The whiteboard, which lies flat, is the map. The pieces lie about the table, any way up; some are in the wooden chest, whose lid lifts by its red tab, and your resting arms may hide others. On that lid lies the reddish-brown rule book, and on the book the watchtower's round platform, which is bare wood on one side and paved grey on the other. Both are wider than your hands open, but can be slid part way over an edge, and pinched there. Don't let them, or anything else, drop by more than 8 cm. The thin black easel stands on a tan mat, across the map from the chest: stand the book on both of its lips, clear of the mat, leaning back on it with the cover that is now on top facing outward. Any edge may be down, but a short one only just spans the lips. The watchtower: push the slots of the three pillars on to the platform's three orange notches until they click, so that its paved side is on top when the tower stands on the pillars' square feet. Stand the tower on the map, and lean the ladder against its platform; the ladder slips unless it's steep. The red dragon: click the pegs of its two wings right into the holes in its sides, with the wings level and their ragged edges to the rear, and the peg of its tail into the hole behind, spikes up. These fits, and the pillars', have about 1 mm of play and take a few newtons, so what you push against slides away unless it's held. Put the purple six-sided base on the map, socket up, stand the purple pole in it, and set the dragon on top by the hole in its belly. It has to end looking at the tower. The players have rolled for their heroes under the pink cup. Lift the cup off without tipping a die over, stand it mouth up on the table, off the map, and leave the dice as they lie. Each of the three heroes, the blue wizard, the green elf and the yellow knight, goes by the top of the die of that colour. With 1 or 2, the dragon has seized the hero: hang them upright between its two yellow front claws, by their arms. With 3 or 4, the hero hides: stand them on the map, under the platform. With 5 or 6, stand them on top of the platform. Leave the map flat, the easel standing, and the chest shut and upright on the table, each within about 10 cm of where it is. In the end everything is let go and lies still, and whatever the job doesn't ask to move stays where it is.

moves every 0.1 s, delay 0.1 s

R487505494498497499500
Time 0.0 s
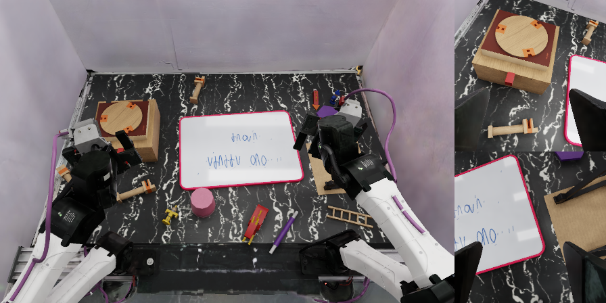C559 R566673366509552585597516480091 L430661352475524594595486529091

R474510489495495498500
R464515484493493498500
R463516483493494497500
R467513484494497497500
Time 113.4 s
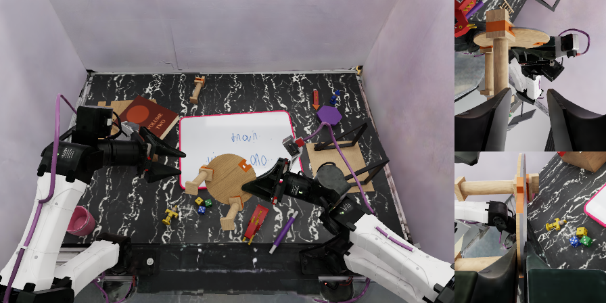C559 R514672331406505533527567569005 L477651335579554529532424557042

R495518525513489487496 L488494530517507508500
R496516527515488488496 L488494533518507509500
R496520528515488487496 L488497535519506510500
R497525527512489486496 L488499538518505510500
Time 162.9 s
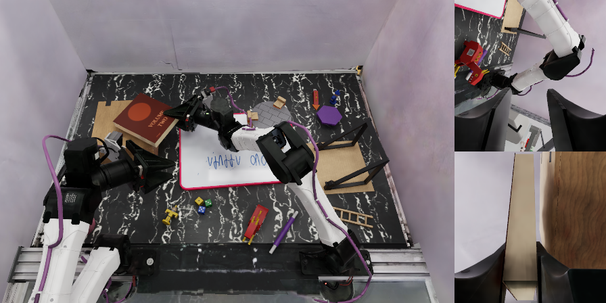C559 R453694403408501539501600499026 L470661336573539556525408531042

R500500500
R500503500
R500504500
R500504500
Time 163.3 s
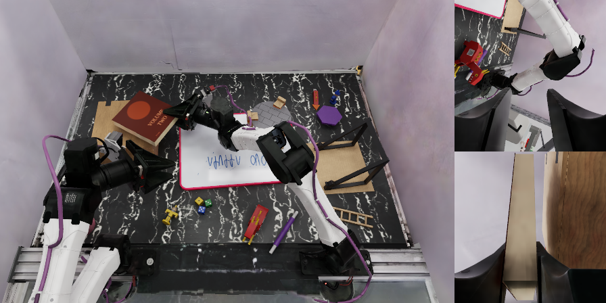C559 R453692403408500538500600500026 L470661336573539556525408531042

R504490481500495499490
R507477463501489498490
R514466445502484497490
R517459435503481496490
R521469440504482495490
R523487448502484493490
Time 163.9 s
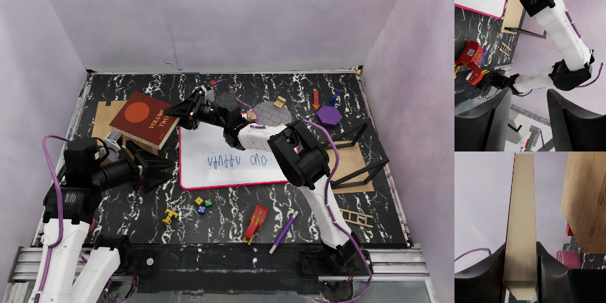C559 R458676391404496527498600505026 L470661336573539556525408531042

R523507455500486490490
R516528470496490489490
R521535476495492487490
R528533481496494487490
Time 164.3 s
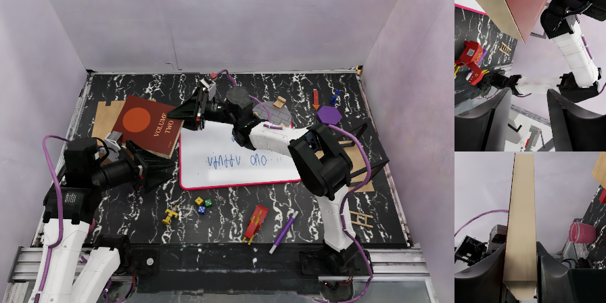C559 R463663377401493512495599513026 L470661336573539556525408531042

R538529479497495487490
R530524485497496489490
R532520487499497491490
R534524489499497490490
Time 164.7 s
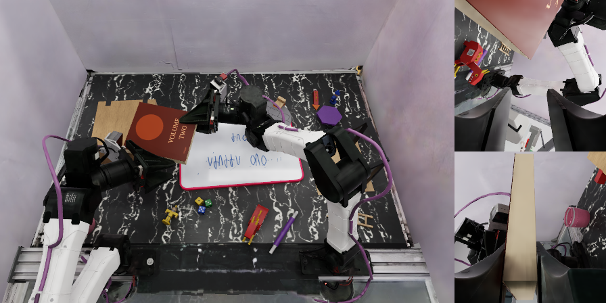C559 R473661372400497508499599517026 L470661336573539556525408531042

R542533489498498488490
R533536494496498488490
R534535496497500489490
R535536497497500489490
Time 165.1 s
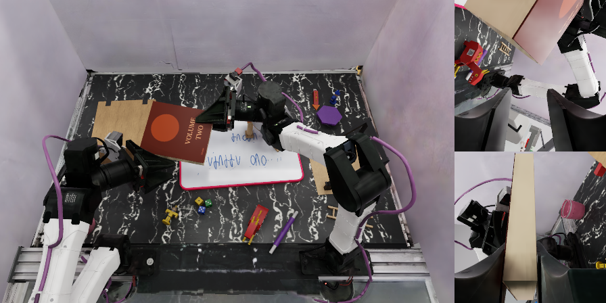C559 R484657370400498507500597525026 L470661336573539556525408531042

R542539497497501488490
R533539497494501489490
R534537498495502490490
R535538497495503490490
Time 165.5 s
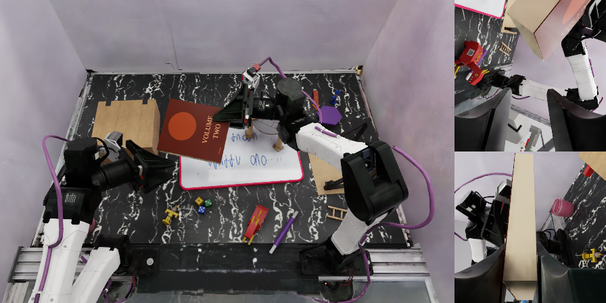C559 R496655370400500510503594534026 L470661336573539556525408531042

R542541496495504489490
R534540497493503490490
R535538496495505491490
R535540493495505491490
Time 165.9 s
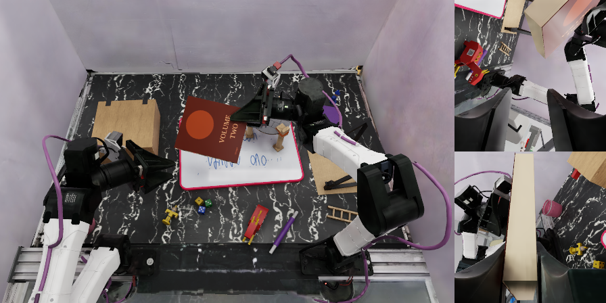C559 R508653371401501516508590543026 L470661336573539556525408531042

R542543491495506491490
R533541494492505492490
R532540492494507493490
R532542487494508493490
